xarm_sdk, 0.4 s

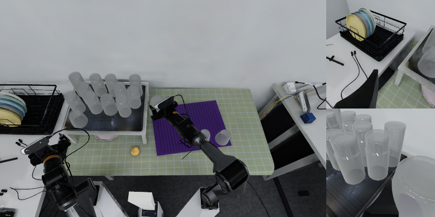R 387 -25 303, 73 57 -37, 61 -79 -1, 68. L 154 414 341, 70 55 -46, 62 -79 0, 91. Camera -114 -50 1084, 52 -1 -86, 2 -100 2
right.set_servo_cartesian([387.0, -24.7, 302.8, -178.6, -68.3, 36.5])
right.set_gripper_position(578)
left.set_servo_cartesian([154.2, 414.1, 341.2, 180.0, -62.8, 38.3])
left.set_gripper_position(772)

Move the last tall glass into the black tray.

right.set_servo_cartesian([328.9, 84.3, 325.1, -179.4, -68.1, 51.3])
right.set_gripper_position(396)
left.set_servo_cartesian([154.2, 414.1, 341.2, 179.9, -62.8, 38.4])
left.set_gripper_position(773)
